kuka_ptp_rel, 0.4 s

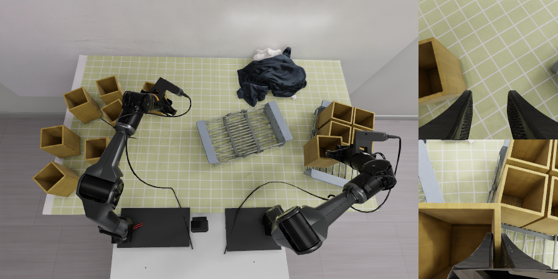R joints -60 72 -68 29 66 -61, 226 -499 250, 57 -15 -80, -13 -99 9, 6. L joints -16 104 -97 -8 56 18, 446 119 208, 47 -23 -85, -56 -83 -8, 29. Camera 3 0 982, 35 -5 -94, -4 -100 4

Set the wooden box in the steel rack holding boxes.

R: PTP_REL {A1 -4.37, A2 7.93, A3 -5.63, A4 -0.63, A5 -0.31, A6 2.87}
R: GRIP(0.0)
L: PTP_REL {A1 2.96, A2 4.92, A3 -4.88, A4 1.08, A5 1.18, A6 -6.69}
L: GRIP(30.0)
